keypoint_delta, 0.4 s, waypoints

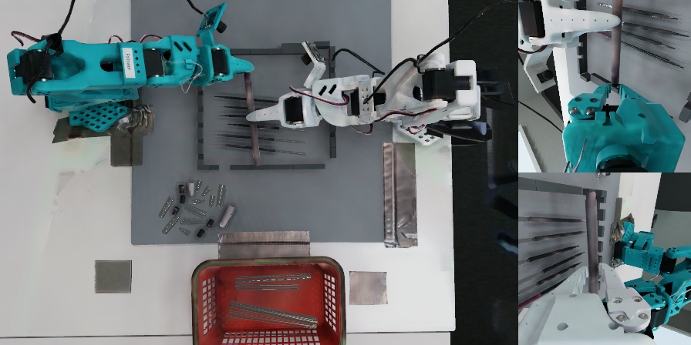R -22 803 91, -91 41 -5, -41 -91 -7, 9. L -27 805 160, 74 67 11, -66 75 -6, 7. Camera 865, -2 100 1, 100 2 0

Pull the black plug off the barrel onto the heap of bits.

R501501501497492489504508489 L498501516497497519488508520
